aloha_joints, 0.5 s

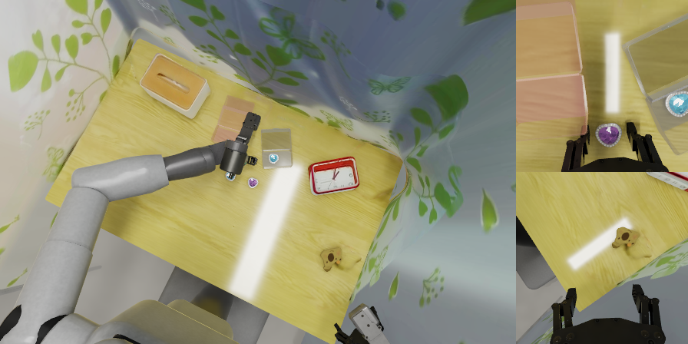R joints -76 51 70 -135 19 34 71, 207 -325 241, 22 38 -90, 86 -50 0, 72. L joints -58 22 83 -67 -130 29 62, 490 106 16, 22 1 -98, 11 -99 1, 49. Camera 308 -30 1096, 14 7 -99, 43 -90 0
[-1.007, 0.377, 1.454, -1.172, -2.262, 0.503, 1.088, 0.68, -1.329, 0.898, 1.221, -2.364, 0.334, 0.601, 1.232, 1.00]

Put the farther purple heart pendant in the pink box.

[-1.005, 0.370, 1.456, -1.162, -2.261, 0.512, 1.088, 0.35, -1.329, 0.899, 1.221, -2.364, 0.334, 0.601, 1.232, 1.00]
